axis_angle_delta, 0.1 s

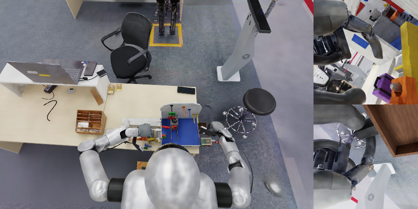R 477 -336 21, 2 19 -98, 100 4 3, 11, tips 42 132 95, 40 148 115, 15 109 55, -1 115 59, -24 114 57. L 387 140 134, 55 -3 -83, -1 100 -5, 47, tips 44 -115 100, 45 -160 130, 17 -105 64, 1 -110 63, -23 -110 63. Camera -19 39 1316, 47 3 -88, 4 -100 -1

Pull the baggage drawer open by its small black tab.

right position: 0.0 -0.7 0.0; rotation: -0.40 0.29 -0.87 0.5; gripper: 0.4; thumb: 0.0 0.0 0.0; ring: 0.0 0.0 0.0
left gripper: 4.9; thumb: 0.0 -0.1 -0.1; index: 0.0 0.1 0.0
